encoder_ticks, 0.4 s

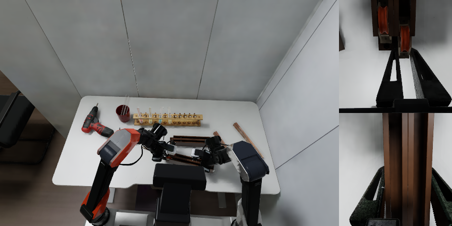R joints 20 113 -43 -3 26 -54, 276 -129 30, 8 49 -87, 99 -16 0, 42. L joints -36 124 -72 21 -22 61, 292 43 43, -6 -46 -89, -99 14 -1, 13. Camera -92 4 1042, 56 3 -83, 8 -100 1
2273,3339,1558,2011,2342,1432,42,1641,3461,1229,2283,1794,2748,13

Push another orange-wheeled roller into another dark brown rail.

2273,3339,1558,2011,2342,1432,0,1633,3465,1222,2283,1796,2741,0
